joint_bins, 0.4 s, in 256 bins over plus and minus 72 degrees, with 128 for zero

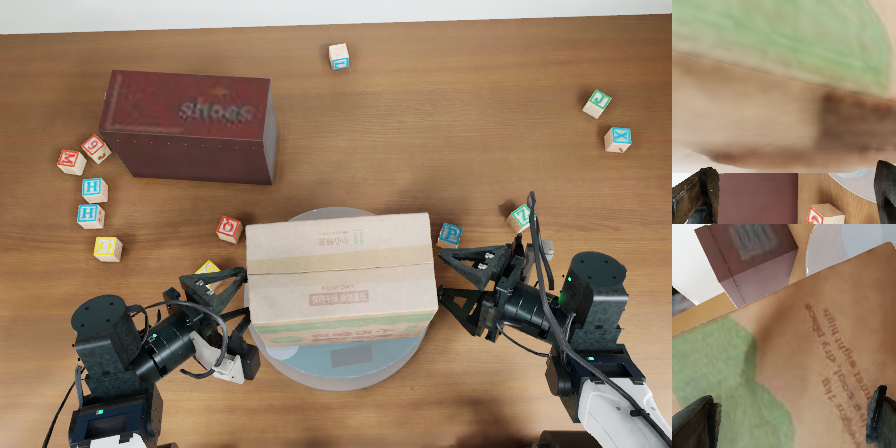R joints -3 61 12 18 -57 86, 248 -119 134, 51 82 -27, -46 -1 -89, 67. L joints 8 46 9 4 53 98, 232 149 128, 62 -71 -32, -46 0 -89, 68. Camera 34 30 895, 36 -1 -93, -4 -100 0

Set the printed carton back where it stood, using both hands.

136 128 126 133 126 133 180 119 126 127 131 131 123 182
